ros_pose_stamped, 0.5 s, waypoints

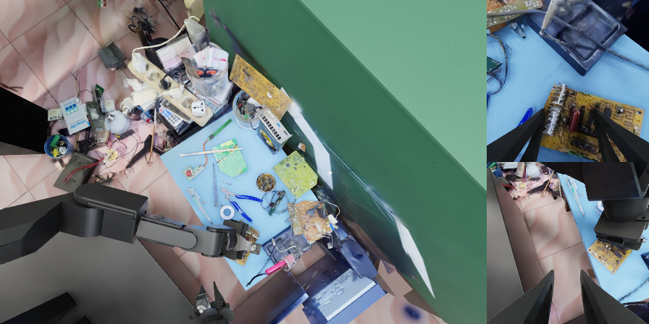R 289 -203 112, 28 62 -73, 91 -42 0, 31. L 450 -180 23, 38 -40 -83, -80 -60 -8, 57. Camera 505 -105 933, 11 12 -99, 74 -67 0
right_pose: {position: {x: 0.2890, y: -0.2034, z: 0.1116}, orientation: {x: -0.784, y: -0.500, z: -0.309, w: 0.200}}
right_gripper: {position: 0.0311}
left_pose: {position: {x: 0.4501, y: -0.1799, z: 0.0235}, orientation: {x: 0.851, y: -0.440, z: 0.273, w: 0.092}}
left_gripper: {position: 0.0570}

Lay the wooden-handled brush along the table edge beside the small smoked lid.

right_pose: {position: {x: 0.2892, y: -0.2033, z: 0.1118}, orientation: {x: -0.784, y: -0.499, z: -0.309, w: 0.201}}
right_gripper: {position: 0.0324}
left_pose: {position: {x: 0.4455, y: -0.1715, z: 0.0606}, orientation: {x: 0.850, y: -0.440, z: 0.274, w: 0.090}}
left_gripper: {position: 0.0584}
